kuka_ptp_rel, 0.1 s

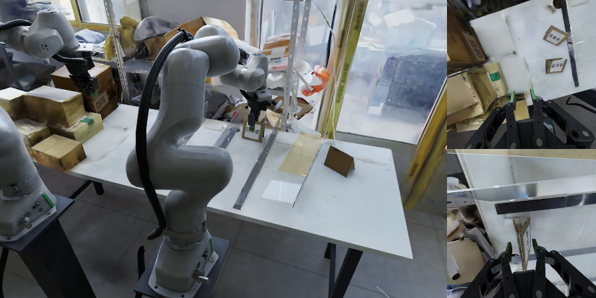R joints 16 43 -24 -90 21 129 80, 698 -343 63, 0 1 -100, -100 6 0, 54. L joints -30 -35 31 -153 21 133 -4, 420 307 263, 21 -3 -98, -18 -98 0, 40. Camera -494 -577 775, 78 25 -57, 31 -95 0

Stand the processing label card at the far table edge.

R: PTP_REL {A1 0.34, A2 -2.06, A3 -0.55, A4 0.22, A5 -0.95, A6 -2.20, A7 0.55}
R: GRIP(52.8)
L: GRIP(40.5)
